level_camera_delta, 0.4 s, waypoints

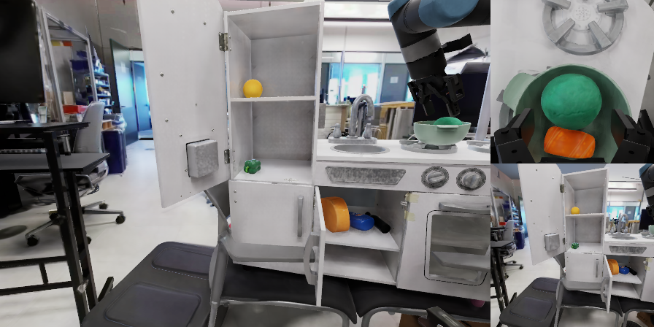R 513 38 642, 47 88 3, 6 0 -100, 65. Camera 415, -1 25 97, 100 3 0

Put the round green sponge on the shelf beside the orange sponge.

R522540503500488492501
